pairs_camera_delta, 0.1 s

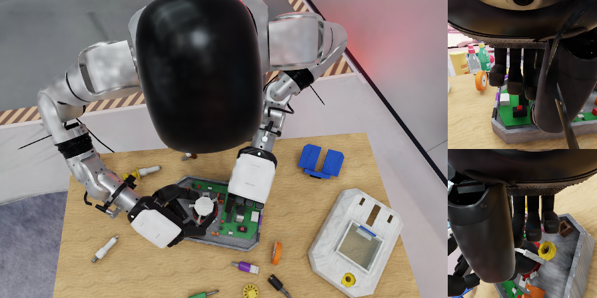R -50 140 658, 71 -25 66, 57 76 -32, 43, tips 6 80 206, -10 176 199, -14 78 131, -32 80 122, -51 87 115. L 33 123 686, -40 30 86, 42 -78 47, 17, tips -58 -103 196, -70 -162 185, -50 -79 119, -66 -79 108, -83 -84 96. Camera 895, 0 -40 -92

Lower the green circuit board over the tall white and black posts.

R: position x=-1 y=+2 z=+0 rotation rx=+0.0 ry=+0.0 rz=+0.4 grip=-23 thumb thumb_x=+0 thumb_y=+0 thumb_z=+0 index index_x=+0 index_y=-1 index_z=+0 middle middle_x=+0 middle_y=+0 middle_z=+0 ring ring_x=+0 ring_y=+0 ring_z=+0 | L: position x=-2 y=+1 z=-2 rotation rx=-0.5 ry=-0.3 rz=+0.3 grip=+8 thumb thumb_x=+0 thumb_y=+1 thumb_z=+0 index index_x=+0 index_y=+0 index_z=+0 little little_x=+0 little_y=+0 little_z=+0
